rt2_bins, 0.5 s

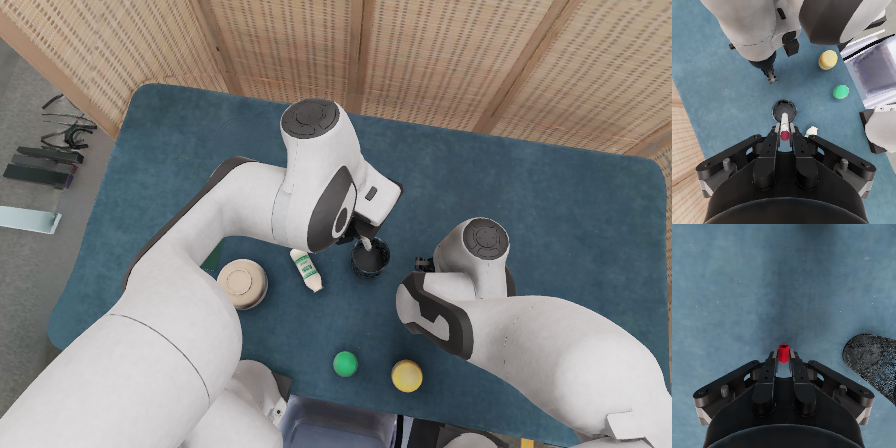R 372 -79 48, 0 -1 -100, -15 99 -1, 15. L 367 113 254, -7 -26 -96, -96 28 0, 13. Camera 159 97 1021, 25 8 -96, 30 -96 0

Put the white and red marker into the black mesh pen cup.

0 128 128 121 128 127 129 255 128 128 128 128 128 128 255
